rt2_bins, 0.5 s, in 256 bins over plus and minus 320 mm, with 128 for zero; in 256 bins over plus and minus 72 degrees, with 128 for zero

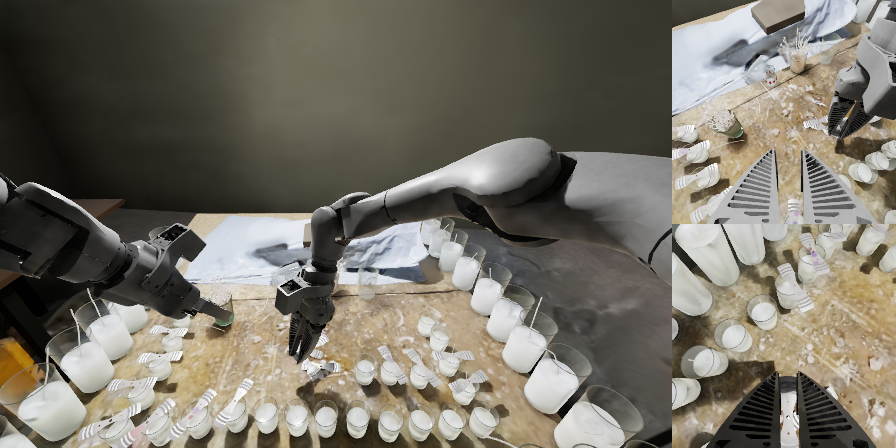R 454 108 83, -24 25 -94, 73 68 -1, 21. L 446 262 236, 44 -25 -87, -49 -87 0, 32. Base. Camera 47 25 678, 87 -1 -50, -1 -100 1

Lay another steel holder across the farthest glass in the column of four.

0 165 51 134 122 124 104 212 128 128 128 128 128 128 185 128 128 128
